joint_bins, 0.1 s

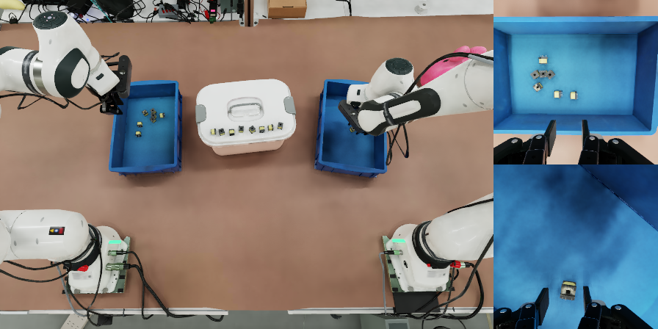R joints 8 12 9 -146 -4 158 -99, 431 -386 36, 0 -1 -100, 86 51 -1, 44. L joints 0 -16 -12 -146 -4 130 77, 418 439 212, -1 0 -100, -100 -6 1, 34. Camera -87 23 1040, 35 0 -94, 0 -100 -1

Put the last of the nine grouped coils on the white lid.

128 127 128 128 128 128 128 123 128 128 128 128 128 128 128 95
